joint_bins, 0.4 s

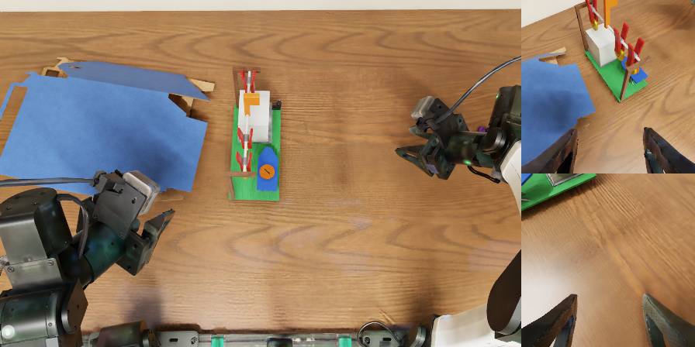R joints -17 98 66 -41 -44 -66, 373 -243 122, 39 60 -70, 83 -56 -2, 49. L joints 8 43 58 -62 34 31, 210 191 270, 64 -45 -62, -57 -82 1, 50. Camera 53 36 883, 32 0 -95, 0 -100 0

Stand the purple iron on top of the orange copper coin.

108 135 134 134 130 135 138 128 128 128 128 128 128 136
